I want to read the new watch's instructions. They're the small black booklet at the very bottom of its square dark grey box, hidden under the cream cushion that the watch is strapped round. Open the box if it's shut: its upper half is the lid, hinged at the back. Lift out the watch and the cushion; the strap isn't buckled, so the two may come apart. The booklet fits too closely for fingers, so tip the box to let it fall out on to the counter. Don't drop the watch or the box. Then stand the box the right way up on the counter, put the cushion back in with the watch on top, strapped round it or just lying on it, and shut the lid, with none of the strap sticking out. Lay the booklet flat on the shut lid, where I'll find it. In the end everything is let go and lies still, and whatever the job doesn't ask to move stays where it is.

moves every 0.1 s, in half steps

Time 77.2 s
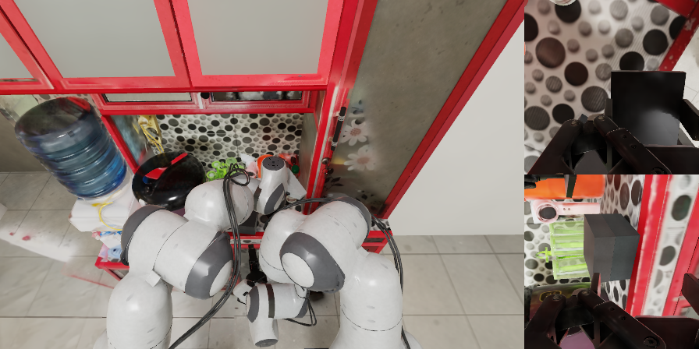C551 R487757361483531593506595469080e532621308 L513745392507600504545500411067e460617301

L442500504500532498490
L442498504500530498490
L428494501498536498490
L424490497498542498490
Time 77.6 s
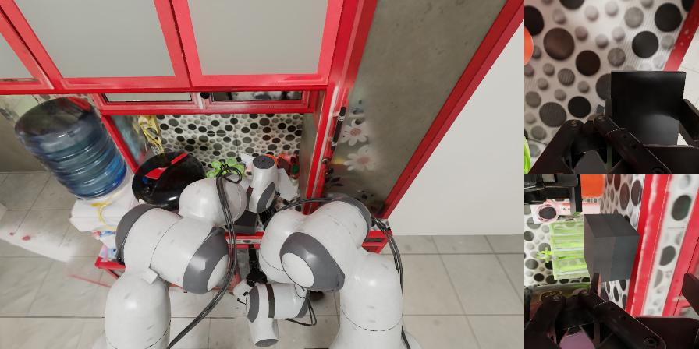C551 R487757361483531593506595469080e532621308 L503747395506600503531501405067e457617303

L444486490498534496490
L437484490498538496490
L431484490498544494490
L447486489498536494490
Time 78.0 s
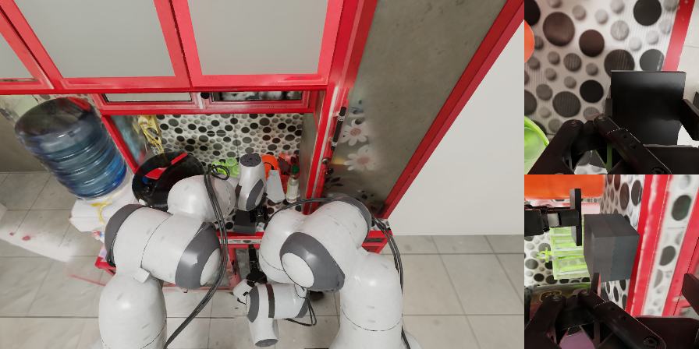C551 R487757361483531593506595469080e532621308 L492747396506600502513501401067e453616303

L439486488498538494490
L435488488498542494490
L447500487498536494490
L459512487498528494490
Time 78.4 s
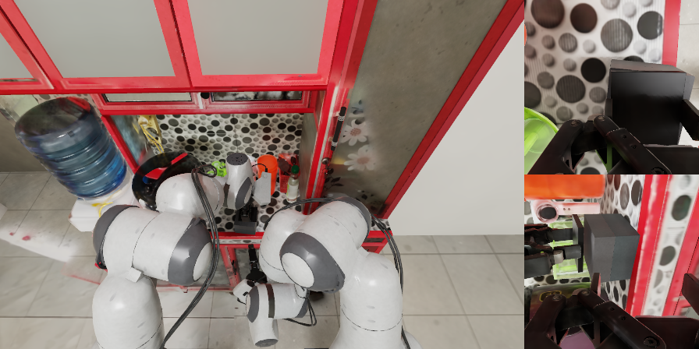C551 R487757361483531593506595469080e532621308 L483747396505600501496501400067e450615303

L483518487498518494490
L501520488498512494490
L510514493499506492490
L512508497499504492490
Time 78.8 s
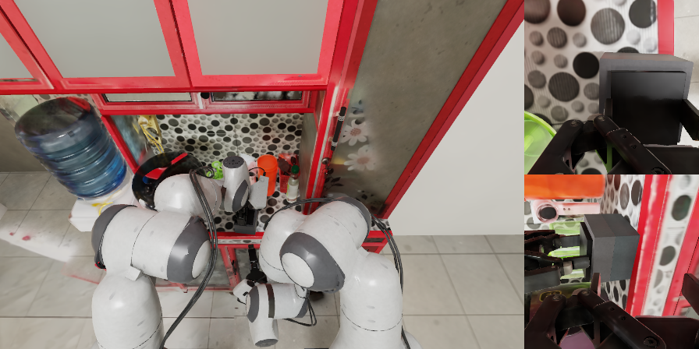C551 R487757361483531593506595469080e532621308 L479750395505600500490500401067e449615304

L510502499499502492490
L508502499498502494490
L508502499498502494515
L508504499498502494515
